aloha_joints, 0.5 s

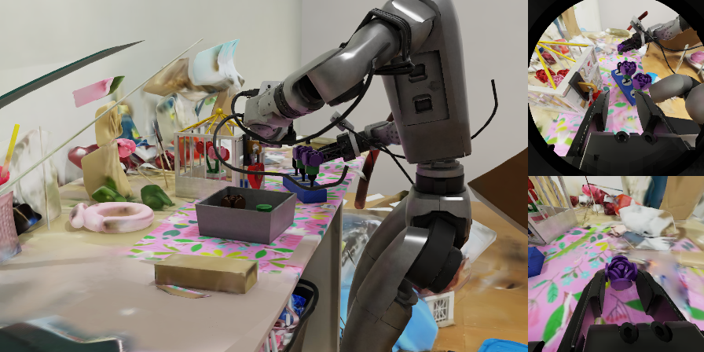R joints 5 -26 -5 38 31 -32 35, 222 -291 31, 93 16 -34, 16 -99 -1, 37. L joints -45 69 -63 -5 -48 -8 -40, 227 37 133, 2 -91 -42, -100 -2 0, 36. Camera -66 1226 368, 26 -94 -24, -96 -26 0
[-0.794, 1.204, -1.095, -0.090, -0.831, -0.134, -0.706, 0.44, 0.089, -0.457, -0.093, 0.671, 0.547, -0.554, 0.612, 0.45]

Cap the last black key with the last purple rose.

[-0.794, 1.204, -1.095, -0.090, -0.831, -0.134, -0.706, 0.43, 0.364, -0.601, -0.046, -0.072, 0.571, -0.190, 0.374, 0.37]
